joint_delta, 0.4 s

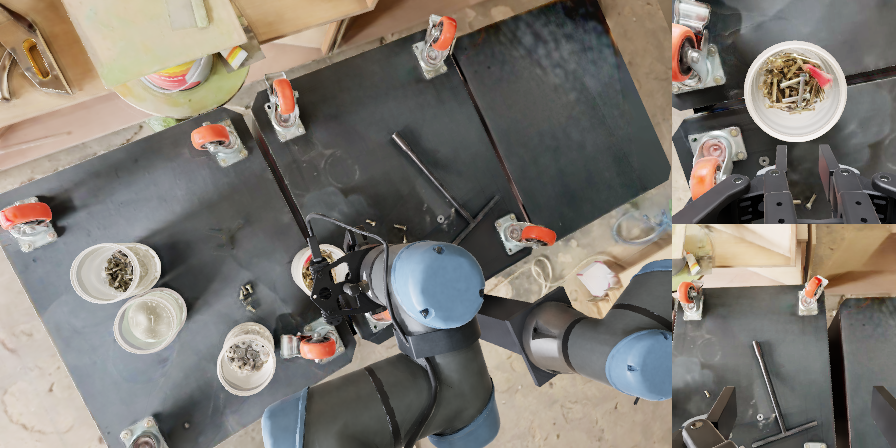R joints -72 -53 -112 -76 82 16, 370 -339 561, 50 2 -86, -1 -100 -3, 88. L joints -100 -86 -130 -55 90 -91, 356 80 227, -1 0 -100, 98 -18 -1, 25. Camera 456 212 829, -3 -23 -97, -43 -87 22

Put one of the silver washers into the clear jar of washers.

L448428536535499448499
